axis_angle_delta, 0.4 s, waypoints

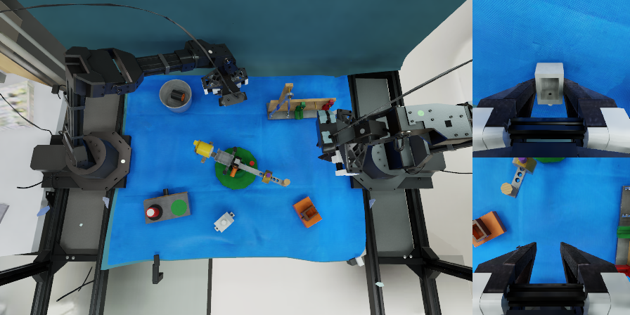R -13 -211 202, -1 34 -94, 100 5 0, 28. L 258 49 19, -1 0 -100, -27 96 0, 29. Camera -167 21 772, 23 -2 -97, 0 -100 2

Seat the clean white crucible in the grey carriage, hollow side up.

right position: 0.0 0.0 0.0; gripper: 2.8
left position: -1.6 0.0 6.6; rotation: 0.04 -0.07 1.00 3.1; gripper: 1.9
